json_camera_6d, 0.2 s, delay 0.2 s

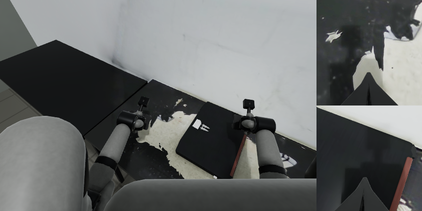R 400 84 786, 13 4 99, 98 17 -13, 0. L -71 74 800, 21 9 97, 94 26 -22, 0. Base. Camera 708, -1 -68 -73
{"right": {"position": [0.400, 0.084, 0.786], "rotation": [0.172, -0.985, 0.021, 0.977, 0.168, -0.131], "gripper": 0.000}, "left": {"position": [-0.071, 0.074, 0.800], "rotation": [0.276, -0.961, 0.028, 0.939, 0.263, -0.224], "gripper": 0.000}, "base": [0.000, 0.000, 0.000]}

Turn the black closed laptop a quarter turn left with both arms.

{"right": {"position": [0.417, 0.098, 0.776], "rotation": [0.280, -0.959, 0.048, 0.954, 0.273, -0.126], "gripper": 0.000}, "left": {"position": [-0.027, 0.084, 0.794], "rotation": [0.326, -0.944, 0.050, 0.896, 0.291, -0.336], "gripper": 0.000}, "base": [0.000, 0.000, 0.001]}
